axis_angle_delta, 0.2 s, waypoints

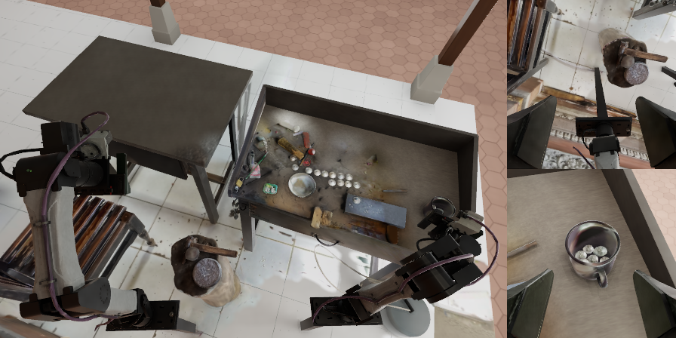R 255 -660 98, 83 -53 -15, -54 -84 -1, 87. L 275 347 317, 48 -2 -88, -1 -100 1, 87. Camera -83 -22 987, 52 -1 -85, -2 -100 0

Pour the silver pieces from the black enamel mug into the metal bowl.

right position: 0.4 -0.3 -0.1; rotation: -0.99 -0.17 0.02 1.0
